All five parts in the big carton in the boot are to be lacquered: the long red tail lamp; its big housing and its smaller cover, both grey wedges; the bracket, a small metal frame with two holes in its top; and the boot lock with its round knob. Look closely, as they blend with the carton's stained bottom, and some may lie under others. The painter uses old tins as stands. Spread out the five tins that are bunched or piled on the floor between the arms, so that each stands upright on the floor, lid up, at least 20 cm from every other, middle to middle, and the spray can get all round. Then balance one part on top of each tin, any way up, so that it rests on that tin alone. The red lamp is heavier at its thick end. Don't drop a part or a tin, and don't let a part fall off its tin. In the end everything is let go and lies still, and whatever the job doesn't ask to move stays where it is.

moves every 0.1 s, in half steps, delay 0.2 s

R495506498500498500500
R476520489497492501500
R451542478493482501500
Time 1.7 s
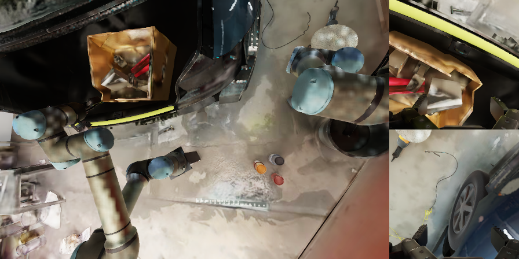C574 R578646424480587544411502455087 L339649295475588541413498451088

R424564464489474500500
R404584446485466500500
R390602424483460499500
R381616400481452498500
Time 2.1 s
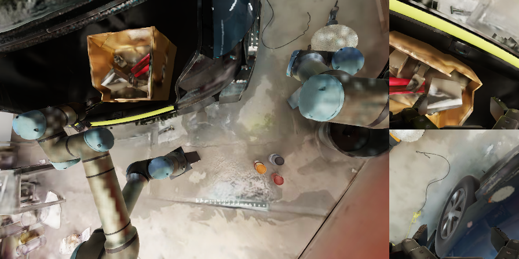C574 R568654419475589537417499445087 L339649295475588541413498451088

R379626375480448495500
R385634352479444493500
R399638329479440493500
R420640313478438490500
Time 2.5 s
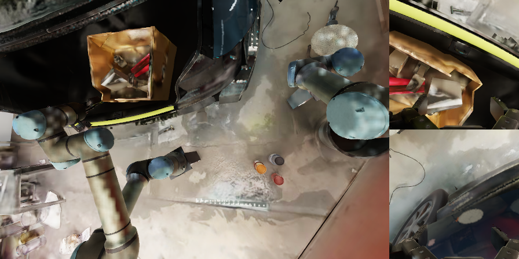C574 R546676400468593517437492423087 L339649295475588541413498451088

R444638299479438488500
R469634295481440485500
R497626297482442485500
R523618308485444484500
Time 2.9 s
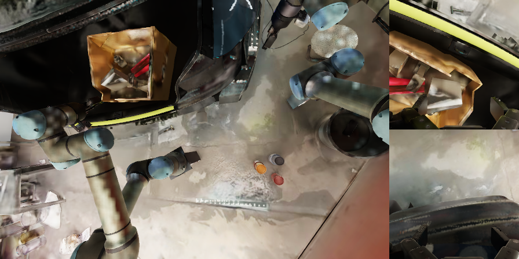C574 R533702365473596492470483406087 L339649295475588541413498451088

R542606324487448485500
R557594346490452484500
R563578370491458487500
R559562399494466489500
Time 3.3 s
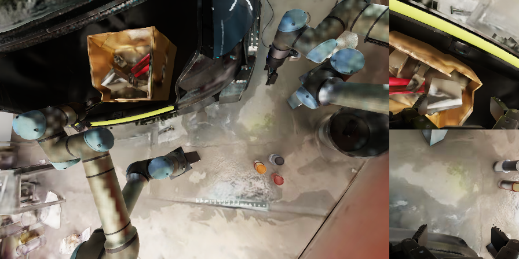C574 R536721334486596477499476403087 L339649295475588541413498451088

R548544427497476492500
R531526457498486495500
R515512482499494497500
R503502497
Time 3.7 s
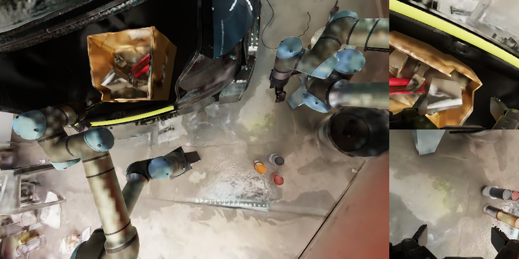C574 R547734312501596471520471406087 L339649295475588541413498451088

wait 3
R498500499
R493500497502494501500
R484500491503488499500
R474502484504482500500
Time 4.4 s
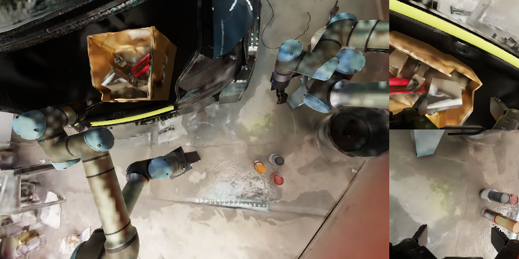C574 R548735311502596470521471407087 L339649295475588541413498451088

R467508476505478498500
R458514466507472499500
R452522452509466500500
R446532436510462502500
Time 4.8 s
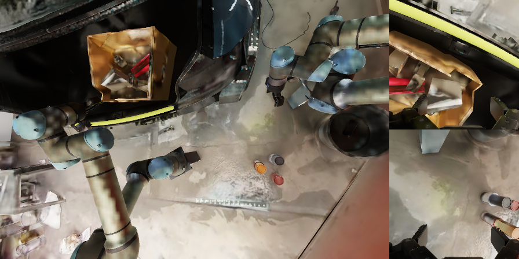C574 R543735308506596474532473409087 L339649295475588541413498451088

R445544418510460502500
R448558397510460502500
R457574377512458503500
R470588362511456505500
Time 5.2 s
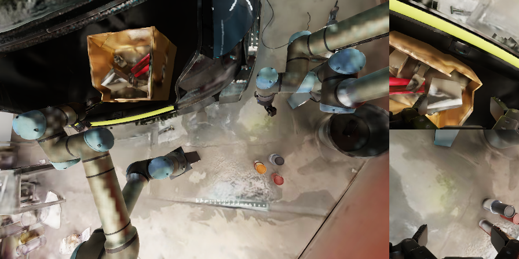C574 R533742295510598482554479418087 L339649295475588541413498451088

R489602348510456507500
R511614338507456508500
R535624334507456508500
R559630340507458508500
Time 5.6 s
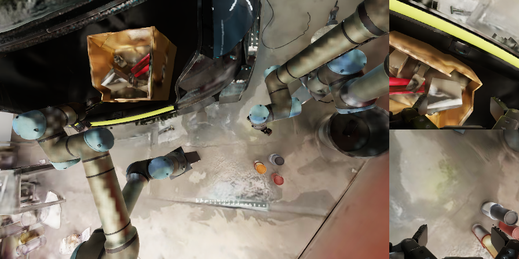C574 R529758269510599491575487435087 L339649295475588541413498451088

R580632352507460510500
R595632367505462509500
R605626385503466508500
R606616407501470507500
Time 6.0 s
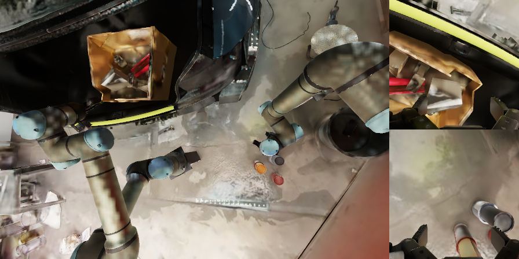C574 R537779244507600497589493454087 L339649295475588541413498451088

R600602429501474507500
R587584449502478505500
R566562466501484503500
R541538481501492503500
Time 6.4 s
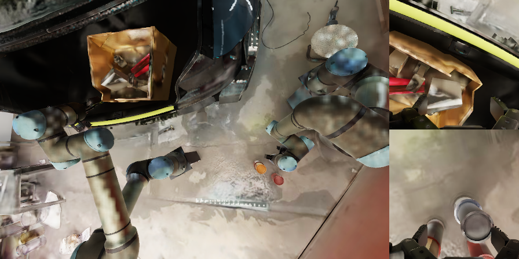C574 R556801225502600499596498473087 L339649295475588541413498451088

R517516492
R505504498
hold
hold
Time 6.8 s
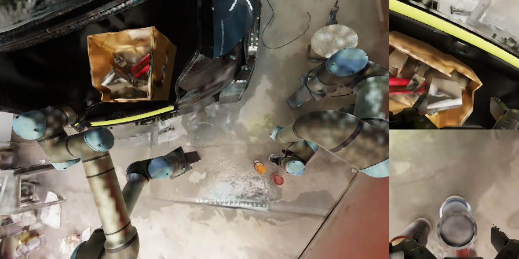C574 R565809221500600500598500480087 L339649295475588541413498451088

hold
R497510497
R495518496
R495526496
R498526499
R498528499
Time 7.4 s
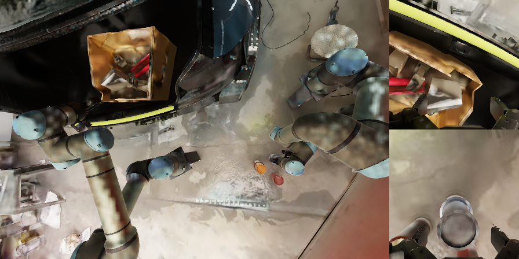C574 R565811220500600500598500480087 L339649295475588541413498451088

R500528500
R500518500
R500514500
R498510499
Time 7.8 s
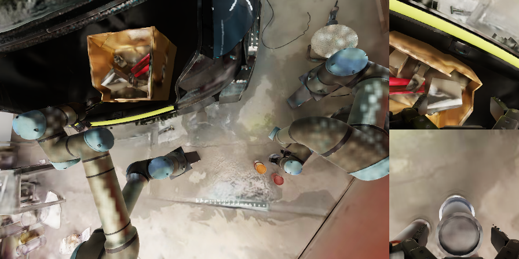C574 R565816220500600500598500480087 L339649295475588541413498451088

R500510500
R500506500
R500502500498500499460
R500500500498500499460
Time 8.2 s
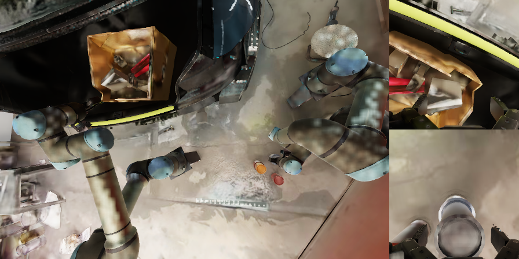C574 R565818220500600500598500480087 L339649295475588541413498451088

R499498502498498499460
R500498500500498500460
R500496500500500500460
R500496500500500500460
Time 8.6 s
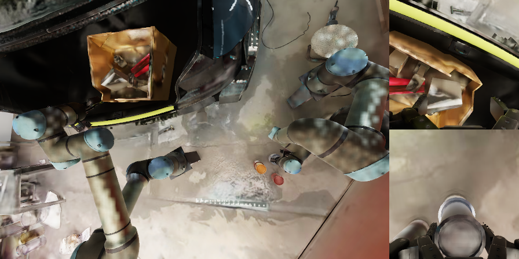C574 R565818220500600500598500480063 L339649295475588541413498451088

R498486499500500500460
R498476499
R498468499
R498468499
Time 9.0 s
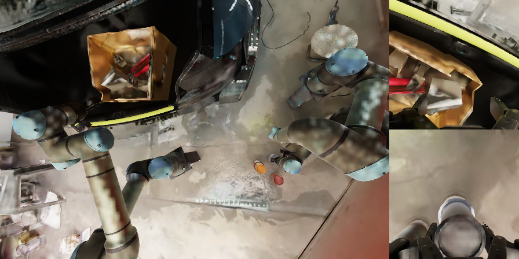C574 R565817220500600500598500481063 L339649295475588541413498451088

R498470499
R499470497
R498480499
R498490499
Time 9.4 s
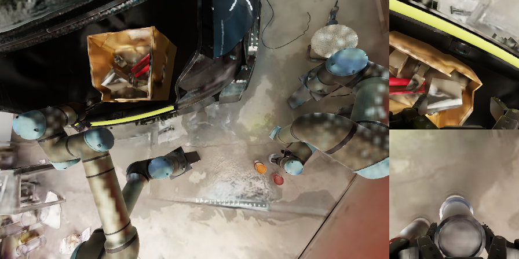C574 R565811220500600500598500481063 L339649295475588541413498451088

hold
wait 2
R526500472
R591504416500502500490
R659506372500504500490
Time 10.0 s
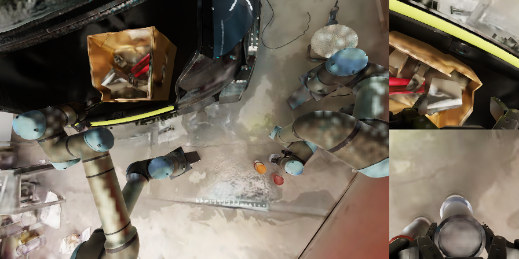C574 R565810220500600500598500480063 L339649295475588541413498451088

R658506387
R588504445
R525502487
hold
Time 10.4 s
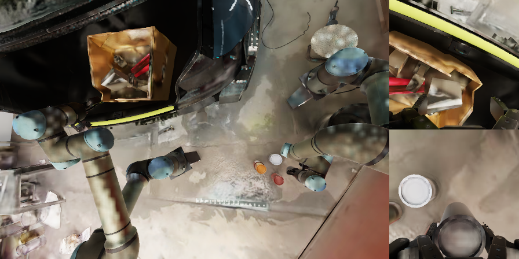C574 R588810201500600500598500479063 L339649295475588541413498451088

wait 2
R505514485500506500490
R519550447500516500490
R543594405500526500490
R562622387500532500490
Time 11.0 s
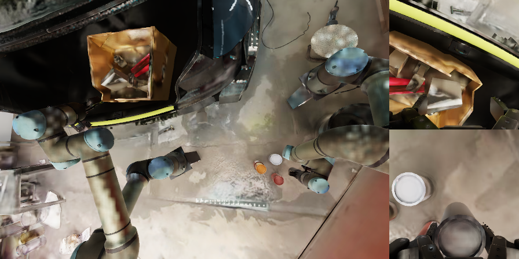C574 R590812199500600500597500476063 L339649295475588541413498451088

R568622399500532500490
R552590433502524501490
R527544470502512501490
R507512494
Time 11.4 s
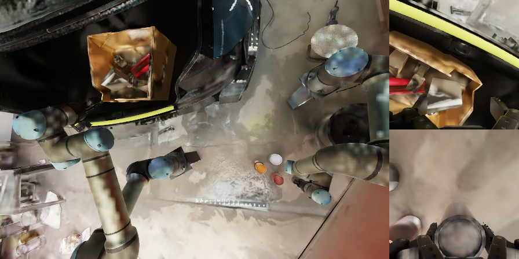C574 R600832180500600500591500459063 L339649295475588541413498451088

hold
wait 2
R500510500
R500520500499500497490
R500522500
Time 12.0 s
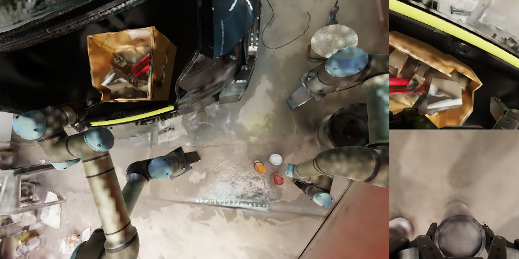C574 R602835178500600500590501456063 L339649295475588541413498451088

R500516500
R500510500
R500506500
R500502500500500500524
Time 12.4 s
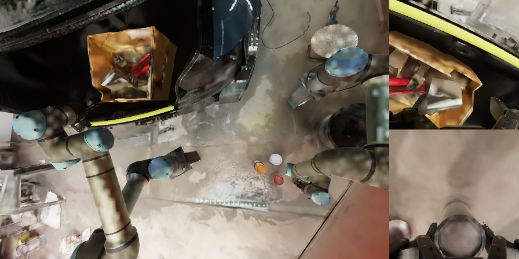C574 R602838178501600500590499456063 L339649295475588541413498451088

R500500500500500500524
R500500500500500500524
R500500500500500500517
R500490500
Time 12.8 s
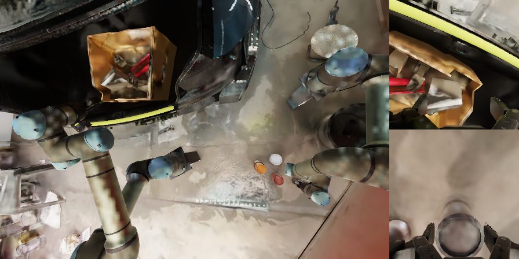C574 R602839178501600500590499456076 L339649295475588541413498451088

R500480500
R500472500
R501470498
R501470498
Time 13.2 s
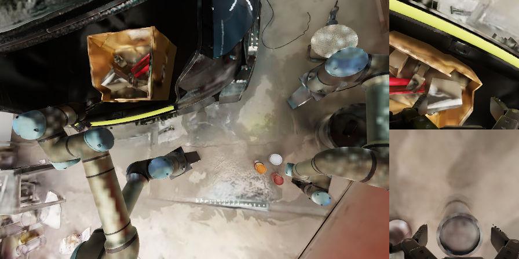C574 R602837178501600500590499456087 L339649295475588541413498451088

R501470498
R500470500
R500470500
R500480500
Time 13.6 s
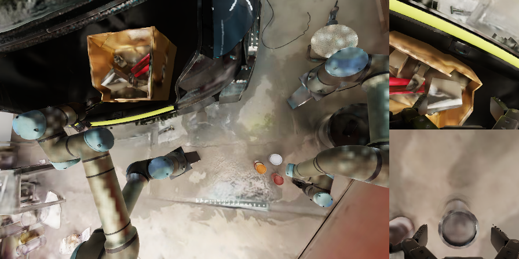C574 R602832178501600500590499456087 L339649295475588541413498451088

R501490498
hold
hold
R456498500500508500500
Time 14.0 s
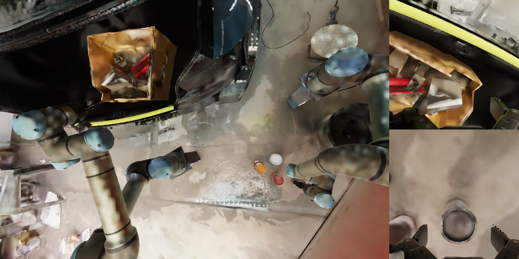C574 R602829178501600500590499456087 L339649295475588541413498451088

R355498509499530502500
R267500526499548502500
R282500536499546502500
R386502525500524500500
R472502509503508499500
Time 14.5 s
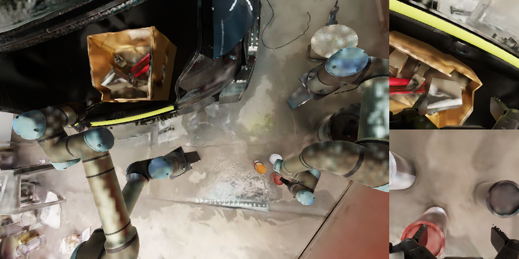C574 R575829181500600500579500439087 L339649295475588541413498451088

hold
hold
hold
hold
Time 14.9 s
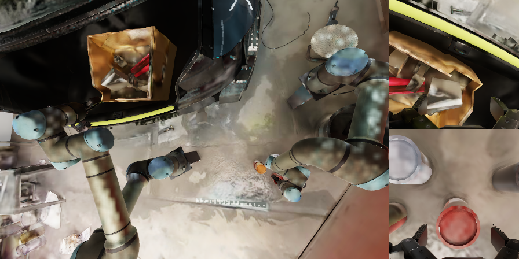C574 R566829183500600500575500434087 L339649295475588541413498451088

hold
R501512503
R501522503
R499530502
R500526500
R500518500
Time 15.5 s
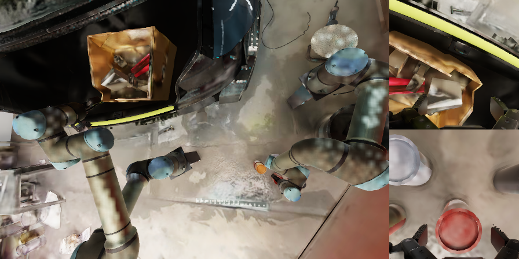C574 R566832183500600501575500434087 L339649295475588541413498451088

R498516499
R498516499
R498520499497500501500
R498512499
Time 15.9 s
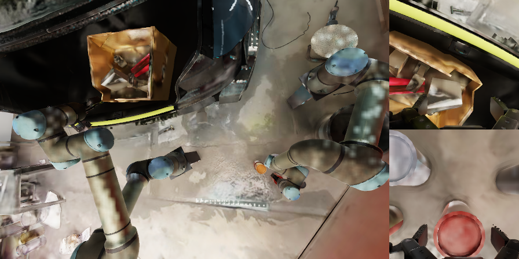C574 R566835183500600501575500434087 L339649295475588541413498451088

R500510500
R499510502
R500510500
R498506499
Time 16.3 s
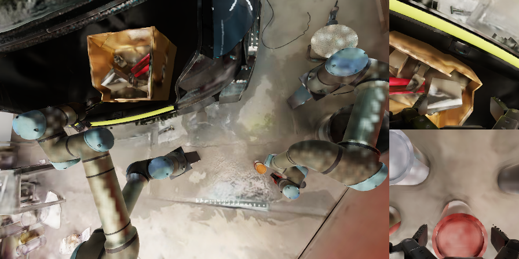C574 R566838183500600500575500434087 L339649295475588541413498451088

R498500499500500500460
R498498499500500500460
R498498499500500500460
R499496497500500500460
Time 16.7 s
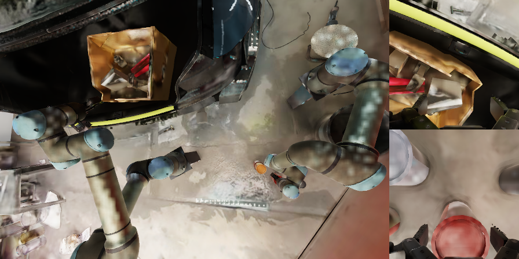C574 R567839184500600500575500434077 L339649295475588541413498451088

R499494497500500500460
R499494497500500500460
R499486497
R498478499
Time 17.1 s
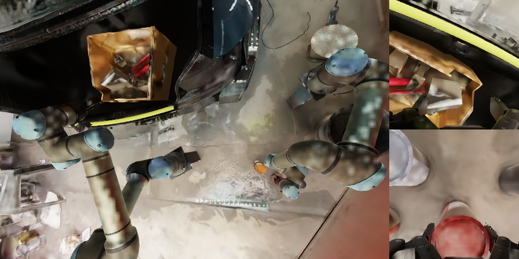C574 R566839184500600500575500434069 L339649295475588541413498451088

R498470499
R499470497
R501480498
R501490498
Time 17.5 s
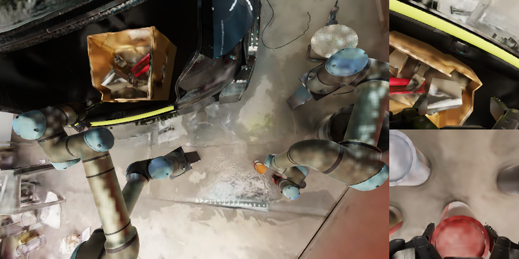C574 R566835184500600500575500434069 L339649295475588541413498451088

hold
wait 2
R488500488500506500490
R458502461500526500490
R421502432500548500490
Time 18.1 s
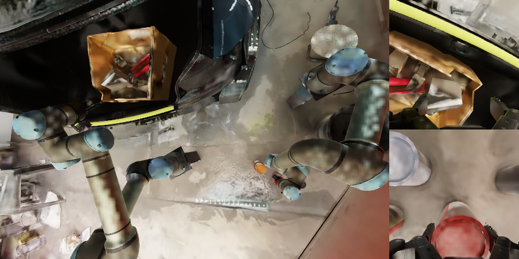C574 R566833183500600500575500433069 L339649295475588541413498451088

R401502418500562500490
R404498426501560498490
R433498450501544498490
R468502479501522498490
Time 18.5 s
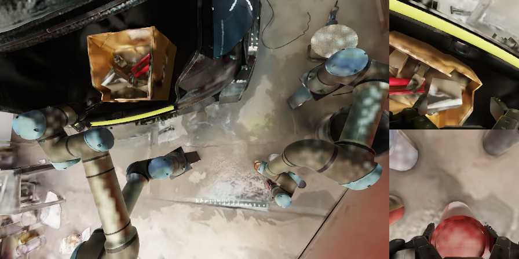C574 R553833171500600500552500415069 L339649295475588541413498451088

R495504498
R500504504
R501504503
hold
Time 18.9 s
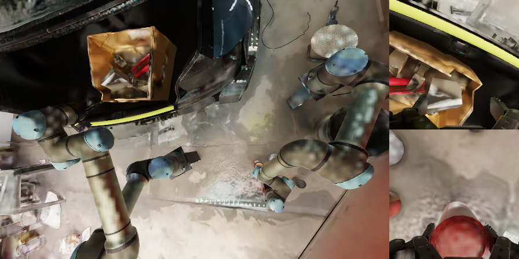C574 R546832166500600500540500408069 L339649295475588541413498451088

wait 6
R501510503
R503520503502500501490
R503518503
R502514501
R502512501
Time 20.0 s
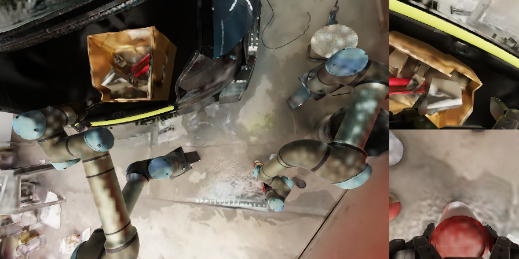C574 R547835167500600500539500408069 L339649295475588541413498451088

R501510498
R501504498
R501500498499498502517
R502500501499498502517
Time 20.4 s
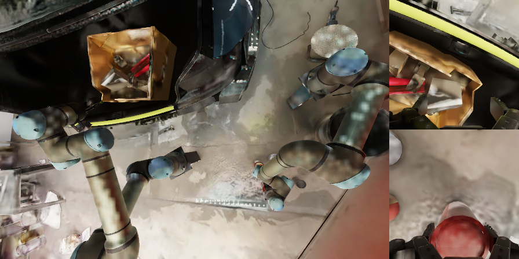C574 R547837167500600501539501408069 L339649295475588541413498451088

R502500501500500500517
R502500501500500500512
R501490498
R498480499
